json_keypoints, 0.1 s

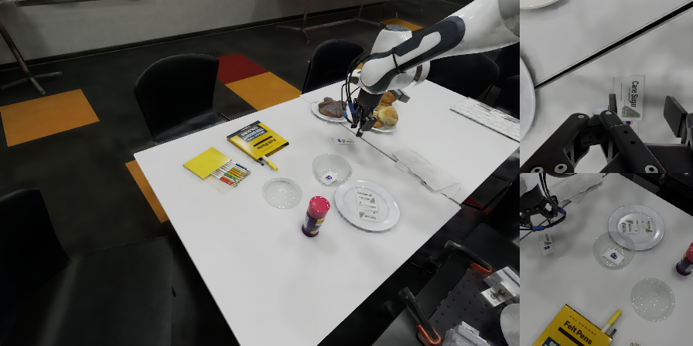R 645 -257 57, -1 -1 -100, -86 51 1, 50. Camera 249 528 618, 53 -45 -72, -59 -80 7
{"arm": {"points": [645.8, -256.8, 177.0, 674.9, -275.2, 56.8, 614.3, -239.8, 57.2]}}

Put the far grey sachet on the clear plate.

{"arm": {"points": [648.1, -263.1, 151.8, 675.7, -278.5, 31.6, 619.3, -248.1, 31.9]}}
